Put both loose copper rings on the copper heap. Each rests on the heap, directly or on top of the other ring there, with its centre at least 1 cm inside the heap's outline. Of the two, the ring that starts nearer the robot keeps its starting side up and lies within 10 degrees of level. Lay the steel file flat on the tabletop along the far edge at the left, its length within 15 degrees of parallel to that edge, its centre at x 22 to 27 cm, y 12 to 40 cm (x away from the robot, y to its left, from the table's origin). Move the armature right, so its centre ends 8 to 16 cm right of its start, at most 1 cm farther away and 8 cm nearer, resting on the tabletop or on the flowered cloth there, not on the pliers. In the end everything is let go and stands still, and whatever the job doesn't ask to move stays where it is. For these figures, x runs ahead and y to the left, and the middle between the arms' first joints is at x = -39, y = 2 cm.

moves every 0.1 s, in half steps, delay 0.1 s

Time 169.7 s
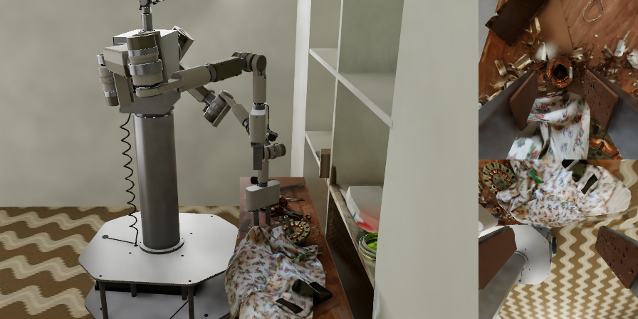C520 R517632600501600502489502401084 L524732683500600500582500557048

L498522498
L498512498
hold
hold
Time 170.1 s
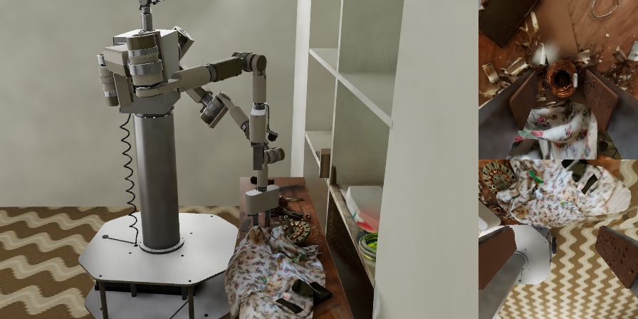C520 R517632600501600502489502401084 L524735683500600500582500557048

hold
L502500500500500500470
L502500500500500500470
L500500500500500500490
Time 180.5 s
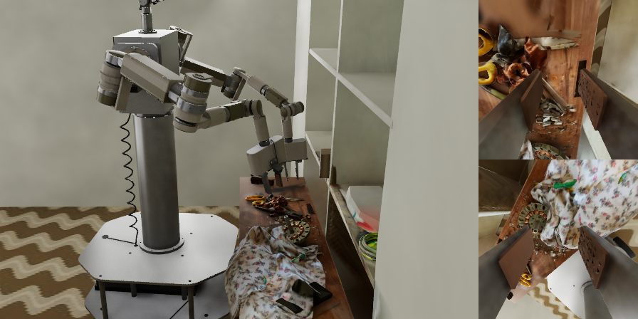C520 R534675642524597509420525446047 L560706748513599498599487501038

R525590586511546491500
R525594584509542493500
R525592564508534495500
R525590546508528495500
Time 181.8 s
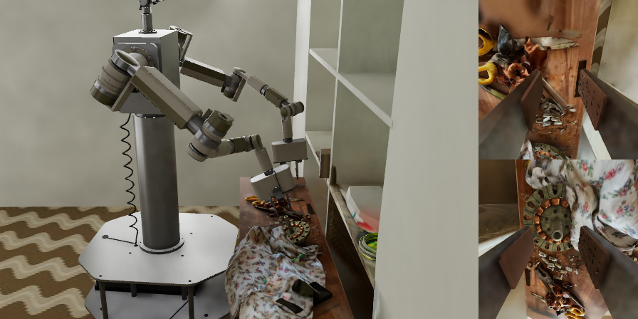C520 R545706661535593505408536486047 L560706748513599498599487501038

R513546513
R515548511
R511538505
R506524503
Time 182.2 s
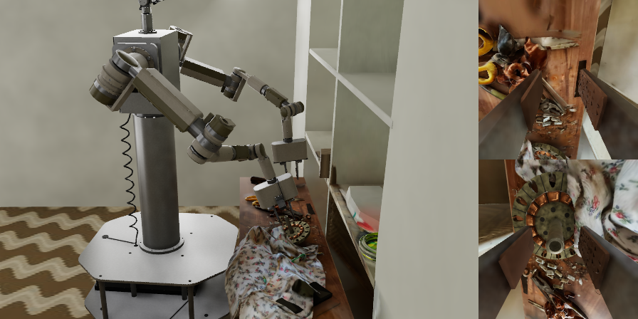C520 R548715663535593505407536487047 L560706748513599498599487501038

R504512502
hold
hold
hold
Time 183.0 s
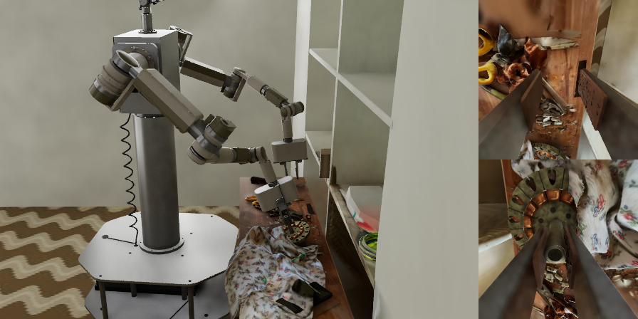C520 R548717663535593505408536487016 L560706748513599498599487501038

R500500500500500500485
R500500500500500500485
R500482500
R500464500
R497442494
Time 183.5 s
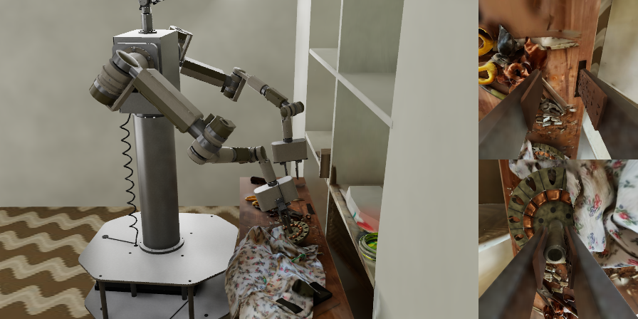C520 R547715662533594505407534487016 L560706748513599498599487501038

R499424488
R485440467
R470462445
R457480428
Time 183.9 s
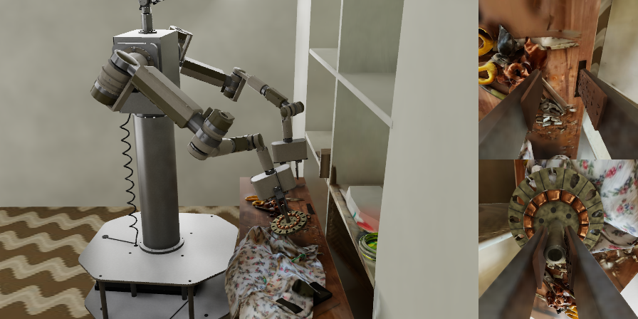C520 R542703657534594506407534486016 L560706748513599498599487501038

R451492412
R454510424
R464524437
R478546462
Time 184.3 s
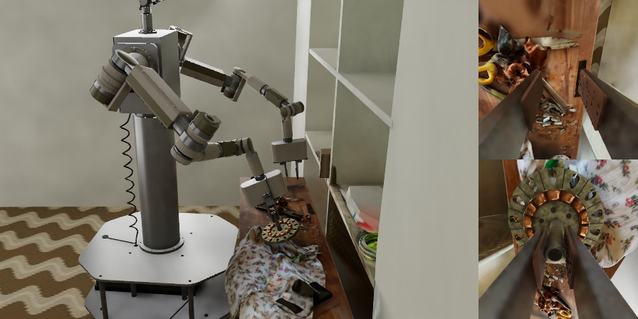C520 R533704640534594505407534487016 L560706748513599498599487501038

R488562483
R493552495
R498536500
R500522502
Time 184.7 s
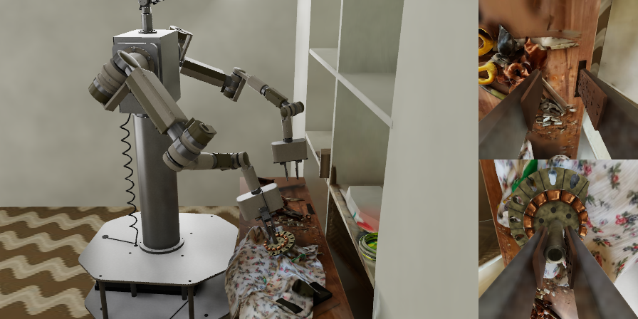C520 R532715638534594505407534488016 L560706748513599498599487501038

R500514502
R500506502
hold
hold
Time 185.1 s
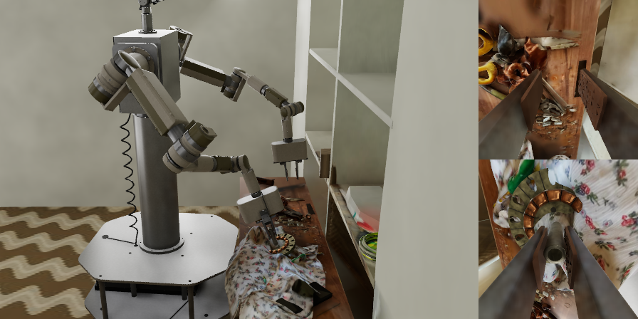C520 R532716638534594505407535487016 L560706748513599498599487501038

hold
R500498502500500500525
R500498502500500500525
R500498500500500498512
hold
R490476497
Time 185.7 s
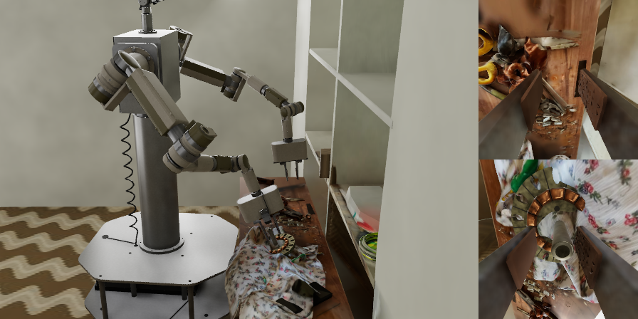C520 R533716639536593505408536486040 L560706748513599498599487501038

R481452496
R483430468499500506500
R484418439497500512500
R494420416496500519500
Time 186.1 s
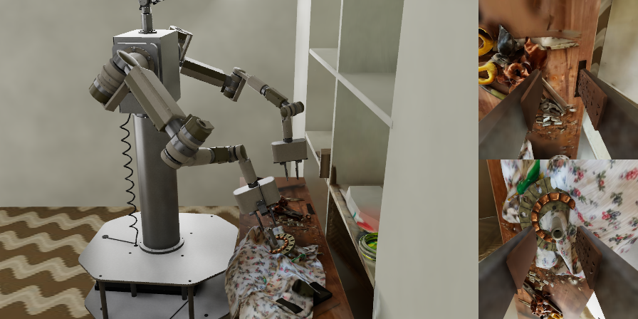C520 R528702634531595505406531486040 L560706748513599498599487501038

R499428406496500522500
R505446429497502514500
R505464453499502506500
R502484478
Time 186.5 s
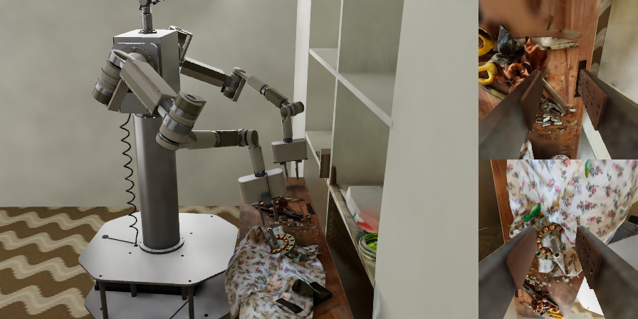C520 R527691619519598503403519486040 L560706748513599498599487501038

R501496494
hold
hold
hold
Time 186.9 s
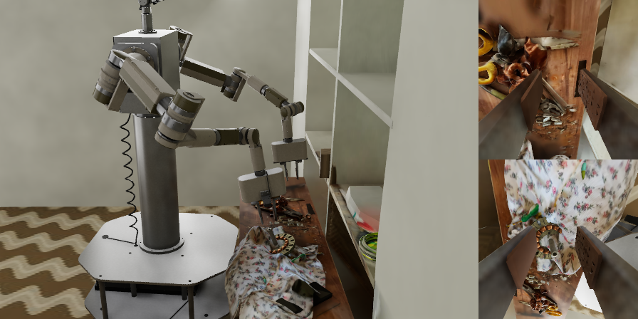C520 R527691618518598504403519486040 L560706748513599498599487501038

hold
hold
hold
hold
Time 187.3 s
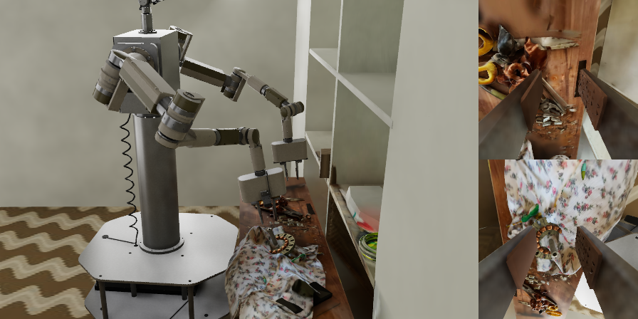C520 R527691618518598503403518486040 L560706748513599498599487501038

hold
hold
hold
hold
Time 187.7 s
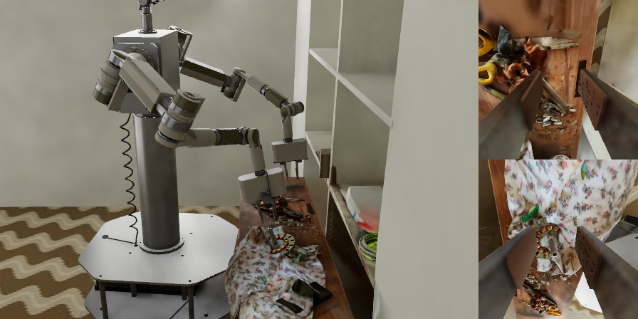C520 R527691618518598503403518486040 L560706748513599498599487501038

hold
hold
hold
hold
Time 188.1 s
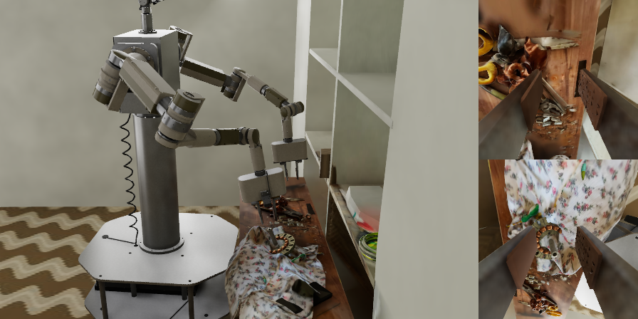C520 R527691618518598503403518486040 L560706748513599498599487501038

done
